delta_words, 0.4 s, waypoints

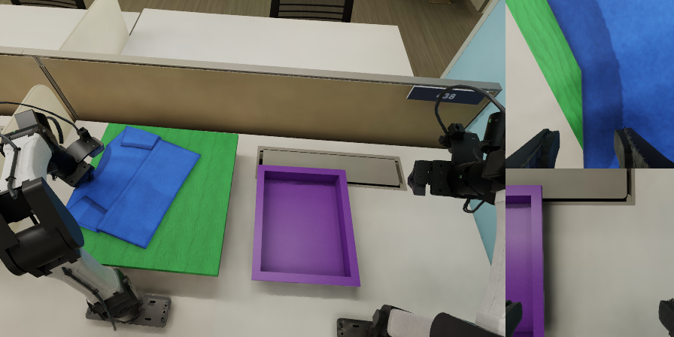R 401 543 328, 4 89 46, 100 0 -8, 81. L -451 724 446, -2 95 30, 84 18 -52, 32. Camera 858, 2 84 55, 100 -3 0

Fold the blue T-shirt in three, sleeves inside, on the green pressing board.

R right 0 open 1 L left 2 down 18 away 2 tipaway 1 ccw 1 open 1
